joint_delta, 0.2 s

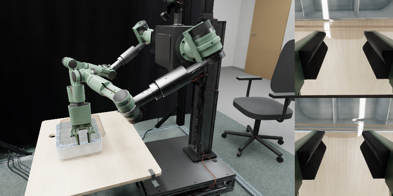R joints 150 -93 -92 -56 11 113 -71, 622 -177 112, -2 -2 -100, 100 6 -2, 40. L joints 26 87 -33 -67 -57 96 21, 606 155 111, 0 2 -100, -100 -6 0, 40. Torso joints 505. Base. Camera 581 1126 677, -29 -89 -34, -95 30 0

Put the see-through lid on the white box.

R500500500500500500500497 L500500500500500500500497 B510500500
